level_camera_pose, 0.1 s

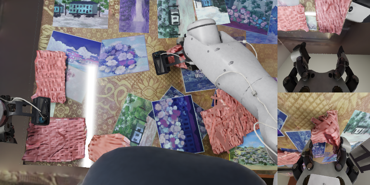R 157 999 339, -3 98 19, -23 -19 95, 83. L -335 874 104, 0 100 0, 3 0 -100, 93. Camera 1029, 0 98 21, 100 0 0
R539750335497598519477481595083 L416718276500600500503500400093

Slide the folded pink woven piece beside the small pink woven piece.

R533750328495598518476481595080
